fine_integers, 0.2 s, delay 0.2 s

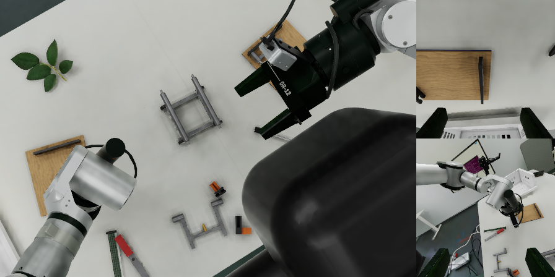R 256 -77 373, 4 97 -25, 85 -16 -49, 86. L 353 296 73, 12 41 -91, -96 29 0, 86. Camera 156 80 1167, 13 -9 -99, -56 -83 0
25649,-7733,37295,-16649,-9029,-7485,8580,35305,29609,7343,-16456,22233,3683,8580

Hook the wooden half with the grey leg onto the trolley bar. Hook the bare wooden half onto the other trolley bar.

24227,-5990,29124,-17832,-11105,-5487,8580,35307,29600,7343,-16425,22232,3683,8580
